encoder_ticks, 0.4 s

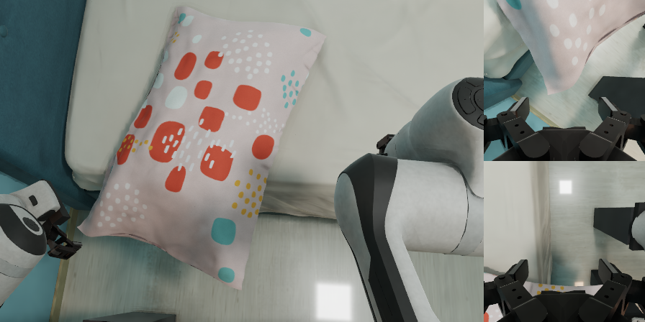R joints 0 -40 -1 -154 1 113 44, 324 -253 302, -4 2 -100, -100 1 4, 85. L joints -3 -8 30 -173 -27 163 58, 261 364 58, 6 -19 -98, -78 -62 7, 85. Camera 147 -32 1000, 30 2 -95, 6 -100 0
2043,1598,2041,292,2058,3330,2550,85,2019,1962,2384,75,1744,3905,2713,85

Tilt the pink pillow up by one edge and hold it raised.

2043,1598,2041,292,2058,3330,2550,85,1953,2010,2413,95,1592,3915,2812,85
